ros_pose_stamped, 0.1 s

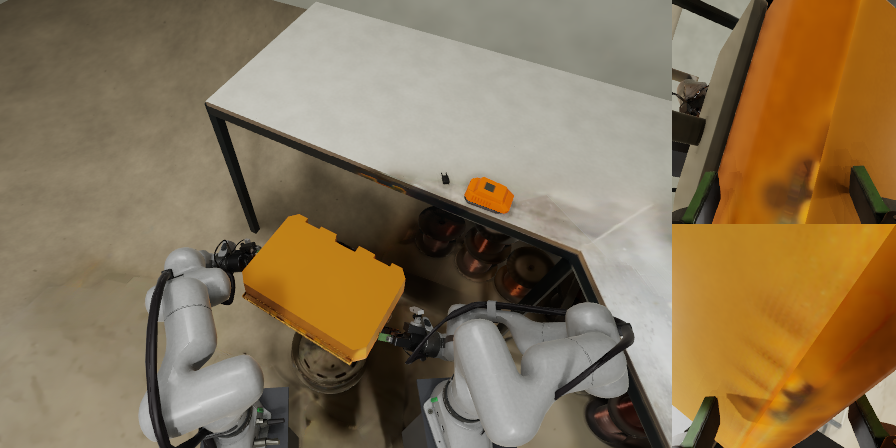R 246 -107 821, 16 95 27, 54 15 -83, 90. L 542 246 819, -13 -96 25, 49 16 86, 91. Camera -178 22 2120, 55 -2 -83, -5 -100 -2
right_pose: {position: {x: 0.2458, y: -0.1069, z: 0.8210}, orientation: {x: -0.593, y: -0.109, z: -0.275, w: 0.749}}
right_gripper: {position: 0.0902}
left_pose: {position: {x: 0.5421, y: 0.2463, z: 0.8189}, orientation: {x: 0.603, y: 0.106, z: -0.238, w: 0.754}}
left_gripper: {position: 0.0908}

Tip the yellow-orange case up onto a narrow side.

right_pose: {position: {x: 0.2506, y: -0.1049, z: 0.8402}, orientation: {x: -0.586, y: -0.107, z: -0.292, w: 0.749}}
right_gripper: {position: 0.0908}
left_pose: {position: {x: 0.5369, y: 0.2406, z: 0.8442}, orientation: {x: 0.588, y: 0.106, z: -0.243, w: 0.764}}
